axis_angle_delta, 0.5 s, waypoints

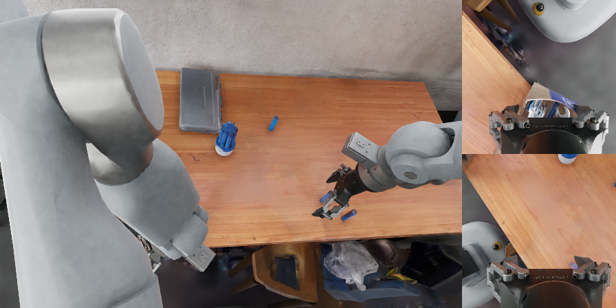R 387 -158 163, 9 15 -98, 83 -56 -1, 98. L 309 224 22, 6 12 -99, -77 64 3, 96. Camera 150 196 859, 45 -18 -87, -8 -98 16

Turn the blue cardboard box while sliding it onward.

right position: 0.0 0.0 0.0; rotation: -0.89 -0.14 0.43 0.1; gripper: 9.9
left position: 3.0 5.5 0.3; rotation: 0.14 -0.02 -0.99 6.6; gripper: 9.4
